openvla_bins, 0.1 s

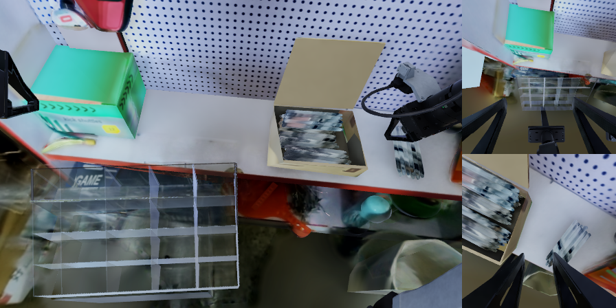R 353 -48 548, -14 30 94, 92 -31 24, 45. L -291 -60 309, -3 7 100, 100 -5 4, 98. Camera 550, 2 -52 -86

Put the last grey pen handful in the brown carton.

140 130 131 126 140 150 166 128 128 128 128 128 128 255
